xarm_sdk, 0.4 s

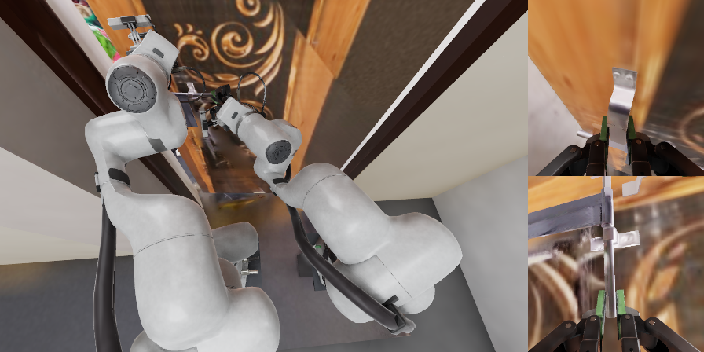R 460 216 1058, 82 50 -28, 34 -2 94, 16. L 469 370 1159, 81 22 -54, 26 -97 -1, 22. Camera -87 120 1610, 41 -7 -91, -7 -100 4
right.set_servo_cartesian([459.6, 216.4, 1058.0, 106.7, -10.7, 118.5])
right.set_gripper_position(147)
left.set_servo_cartesian([469.2, 370.0, 1159.5, -179.3, -57.3, 14.4])
left.set_gripper_position(203)

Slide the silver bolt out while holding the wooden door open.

right.set_servo_cartesian([490.7, 210.5, 1057.0, 106.7, -10.8, 116.2])
right.set_gripper_position(0)
left.set_servo_cartesian([512.7, 369.6, 1156.6, -180.0, -56.8, 15.7])
left.set_gripper_position(0)
